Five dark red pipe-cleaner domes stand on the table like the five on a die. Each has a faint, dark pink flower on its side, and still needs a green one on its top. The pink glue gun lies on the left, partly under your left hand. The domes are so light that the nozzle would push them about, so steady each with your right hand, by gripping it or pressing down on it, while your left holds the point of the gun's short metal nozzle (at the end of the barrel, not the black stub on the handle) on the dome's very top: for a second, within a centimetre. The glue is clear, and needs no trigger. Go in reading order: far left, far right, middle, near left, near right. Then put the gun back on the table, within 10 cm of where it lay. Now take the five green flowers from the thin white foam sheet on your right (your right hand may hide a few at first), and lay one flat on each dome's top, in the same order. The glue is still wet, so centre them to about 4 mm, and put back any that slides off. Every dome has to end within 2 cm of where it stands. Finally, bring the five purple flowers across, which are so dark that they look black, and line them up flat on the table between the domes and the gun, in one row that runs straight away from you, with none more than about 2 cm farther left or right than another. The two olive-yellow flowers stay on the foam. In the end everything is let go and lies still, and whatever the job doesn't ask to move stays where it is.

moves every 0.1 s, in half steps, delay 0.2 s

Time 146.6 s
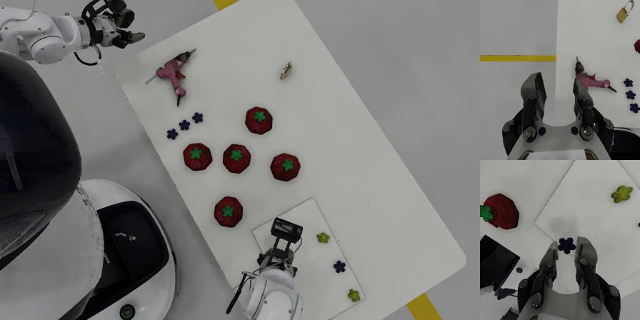C578 R521757249513592536594501466030e487679155 L433738390570557544550505414055e323662341

R473492568504498498490
R476494567
R471498567502496501490
R475498564
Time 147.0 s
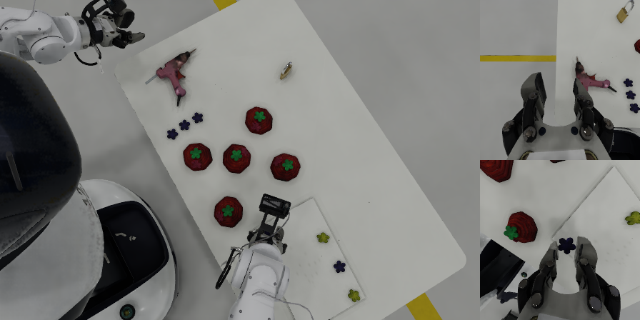C578 R515756262513592538595500468030e487688164 L433738390570557544550505414055e323662341

R476498563501498498490
R475498564
R472500565502498501490
R475498564502496501490
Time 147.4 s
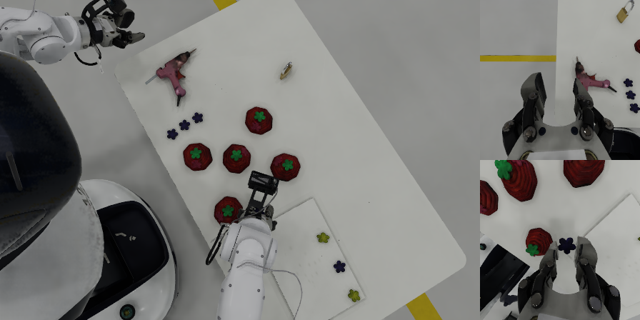C578 R509756276512591539595500470030e488694174 L433738390570557544550505414055e323662341

R476498563
R476500563501498498490
R475500564
R475500564500498500490
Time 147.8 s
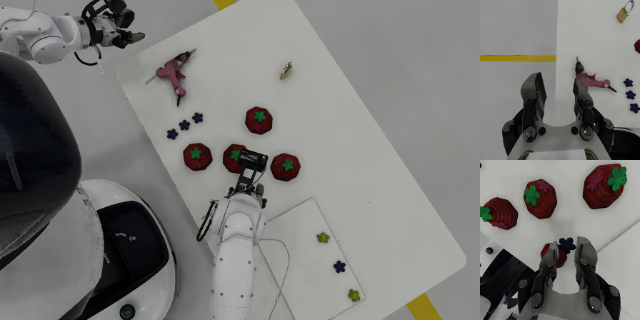C578 R502756291511591540596501473030e488699188 L433738390570557544550505414055e323662341

R475498564
R476500563501498498490
R476500563
R476500563500498500490
